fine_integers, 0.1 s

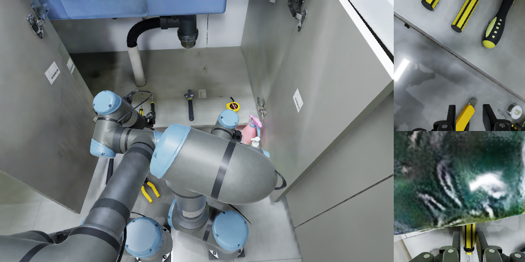R 409 -139 19, 14 10 -98, -95 29 -11, 21. L 413 146 192, 28 -23 -93, 51 -79 35, 34. Camera -132 -23 1007, 54 -4 -84, -7 -100 0
40878,-13855,1870,-17754,23755,-63,2096,41276,14574,19182,26968,8238,3006,3351

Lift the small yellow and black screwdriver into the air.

40846,-13801,1875,-17814,23712,-49,0,41279,14579,19188,26973,8226,2990,3345
